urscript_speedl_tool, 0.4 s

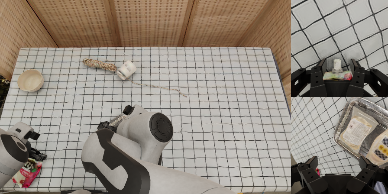R -125 710 124, -50 86 8, 78 48 -41, 85. L -461 847 75, 7 100 -6, 90 -9 -43, 48. Camera 874, 0 93 37, 100 0 0

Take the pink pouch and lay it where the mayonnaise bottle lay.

speedl(in_tool([0.020, -0.075, -0.015, 0.29, 0.00, -0.34]), a=5) # right
rq_move(1) # right
speedl(in_tool([0.001, 0.000, 0.000, 0.00, 0.00, 0.00]), a=5) # left
rq_move(122) # left
